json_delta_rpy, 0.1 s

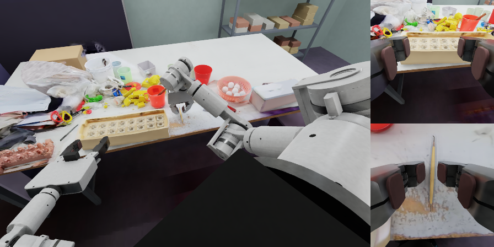R 666 -553 34, 33 -20 -92, -51 -86 0, 32. L 647 -44 192, 74 -53 -42, -59 -81 0, 102. Base. Head -42 48. Camera 45 -42 804, 50 -45 -74, -67 -74 -1

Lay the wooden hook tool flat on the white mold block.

{"right": {"position": {"x": -0.2, "y": 0.0, "z": -1.8}}}
